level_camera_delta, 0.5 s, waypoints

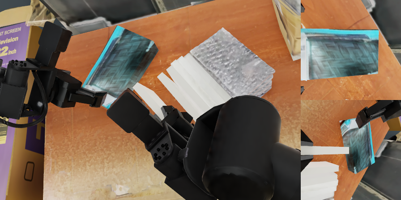R -164 620 196, -34 72 61, 77 -16 62, 15. L -348 663 299, 24 91 35, 84 -2 -54, 107. Camera 739, -28 90 34, 96 29 0

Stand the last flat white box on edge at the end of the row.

R514513502496506501485 L509508496501498502499
